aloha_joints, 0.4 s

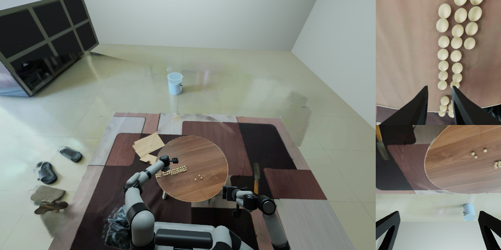R joints 49 77 111 -141 19 -68 -90, 278 -256 335, 57 -2 -82, 1 100 -2, 89. L joints -49 26 -57 -72 -9 52 -62, 523 182 47, 0 0 -100, -93 -37 0, 27. Camera -82 5 1218, 69 1 -72, 6 -100 4
[-0.862, 0.447, -0.997, -1.252, -0.163, 0.912, -1.084, 0.29, 0.861, 1.337, 1.945, -2.466, 0.328, -1.186, -1.564, 0.99]

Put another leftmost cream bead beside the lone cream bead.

[-0.843, 0.437, -0.993, -1.235, -0.163, 0.898, -1.070, 0.31, 0.861, 1.337, 1.945, -2.466, 0.328, -1.186, -1.564, 0.99]
